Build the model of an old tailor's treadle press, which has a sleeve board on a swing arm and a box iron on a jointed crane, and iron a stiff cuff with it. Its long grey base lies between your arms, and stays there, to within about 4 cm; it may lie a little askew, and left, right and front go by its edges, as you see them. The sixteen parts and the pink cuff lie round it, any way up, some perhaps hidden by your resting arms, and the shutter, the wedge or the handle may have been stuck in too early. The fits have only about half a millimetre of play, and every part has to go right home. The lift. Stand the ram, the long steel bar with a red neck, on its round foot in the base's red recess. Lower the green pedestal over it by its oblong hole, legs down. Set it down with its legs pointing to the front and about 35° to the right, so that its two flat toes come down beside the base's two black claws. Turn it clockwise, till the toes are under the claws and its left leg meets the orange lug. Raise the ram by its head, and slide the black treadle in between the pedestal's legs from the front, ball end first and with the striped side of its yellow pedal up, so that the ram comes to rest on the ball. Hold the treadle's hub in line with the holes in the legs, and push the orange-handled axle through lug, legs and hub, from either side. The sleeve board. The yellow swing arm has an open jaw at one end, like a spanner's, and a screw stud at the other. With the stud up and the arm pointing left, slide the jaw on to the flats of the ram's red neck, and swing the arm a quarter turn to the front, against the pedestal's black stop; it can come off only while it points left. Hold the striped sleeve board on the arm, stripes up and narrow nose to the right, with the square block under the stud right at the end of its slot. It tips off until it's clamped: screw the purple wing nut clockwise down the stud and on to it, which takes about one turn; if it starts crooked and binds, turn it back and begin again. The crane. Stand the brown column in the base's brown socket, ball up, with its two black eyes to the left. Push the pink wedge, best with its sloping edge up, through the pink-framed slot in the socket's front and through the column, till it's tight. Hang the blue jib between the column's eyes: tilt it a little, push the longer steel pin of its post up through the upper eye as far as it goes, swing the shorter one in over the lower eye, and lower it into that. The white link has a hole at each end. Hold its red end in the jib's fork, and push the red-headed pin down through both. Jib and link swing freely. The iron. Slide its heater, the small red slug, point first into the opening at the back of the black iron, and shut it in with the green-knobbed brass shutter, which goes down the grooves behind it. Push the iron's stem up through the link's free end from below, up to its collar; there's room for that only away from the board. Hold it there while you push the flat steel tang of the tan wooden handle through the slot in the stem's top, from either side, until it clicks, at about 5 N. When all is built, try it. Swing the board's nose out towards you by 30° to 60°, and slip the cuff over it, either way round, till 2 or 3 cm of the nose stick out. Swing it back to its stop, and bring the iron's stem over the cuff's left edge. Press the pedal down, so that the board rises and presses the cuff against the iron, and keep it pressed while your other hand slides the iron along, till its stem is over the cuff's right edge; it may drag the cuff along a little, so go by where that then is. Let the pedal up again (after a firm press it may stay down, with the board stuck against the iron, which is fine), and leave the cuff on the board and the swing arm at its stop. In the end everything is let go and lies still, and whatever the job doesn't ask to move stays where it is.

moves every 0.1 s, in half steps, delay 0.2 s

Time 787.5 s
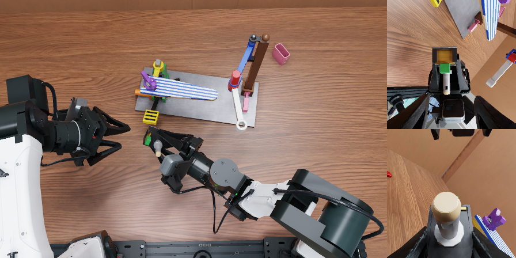C571 R476683309417498555543435563040 L462664305571567521546433559043

R497472503504498507490
R497474503505498506490
R497476503505498506490
R497476503505498506490
R497476503504498507490
R497476503504498507490
R497476503502498506490
R497476503502498506490
R497474503504498507490
R497474503504498507490
R497474503504498507490
R497474503504498507490
R497474503504498507490 L507514499496498498504
R497474503504498507490 L513528497493498498500
R497478503502498506490 L523540496490498498500
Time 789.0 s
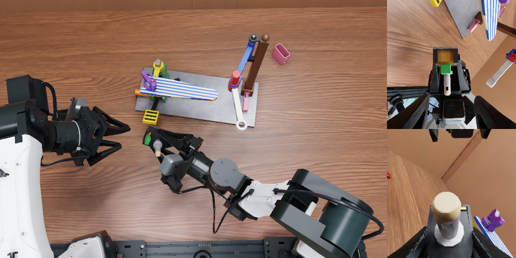C571 R476682309417497555543435562040 L462664305571567521546433558044

R498482501 L529546491489496496500
R500486500 L530542489490496498500
R502488499 L529536488490496498500
R502488499 L522530489492496499500
R502488499 L516528488490494501500
